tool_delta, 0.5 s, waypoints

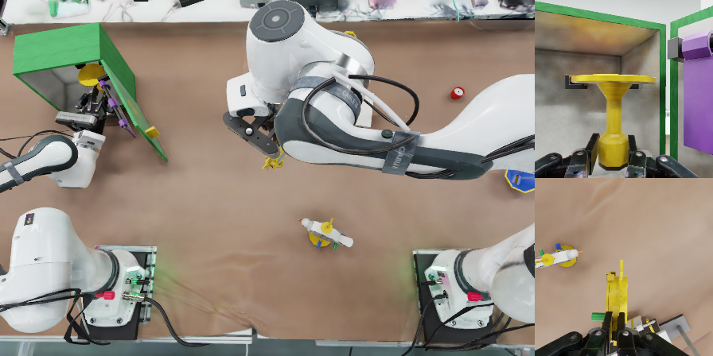R 10 662 319, 2 100 1, -79 1 62, 6. L -581 918 636, 15 -10 98, 99 0 -15, 31. Camera 1051, -2 95 32, 100 2 0

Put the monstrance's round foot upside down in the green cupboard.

R500500499500500500494 L498495513500500500469
